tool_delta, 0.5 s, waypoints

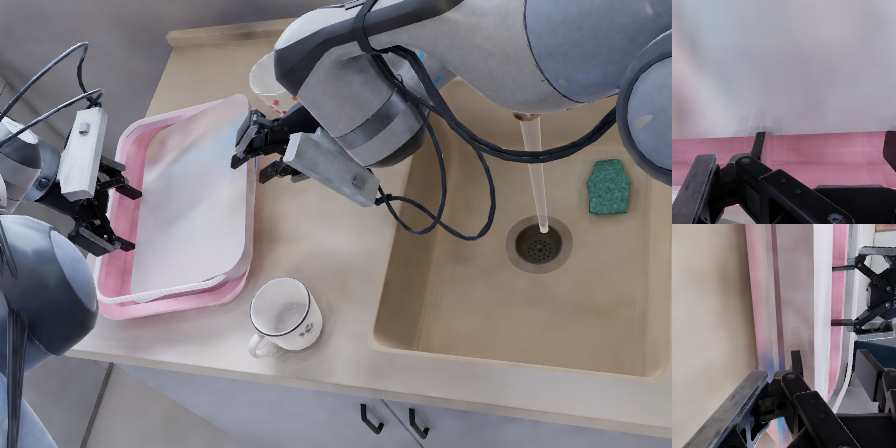R -369 757 596, -88 47 2, -47 -88 2, 46. L -593 828 590, 29 96 4, 1 4 -100, 88. Camera 856, -26 81 52, 95 31 0

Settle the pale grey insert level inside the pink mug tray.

R500501498500500500499 L500509514495498499499
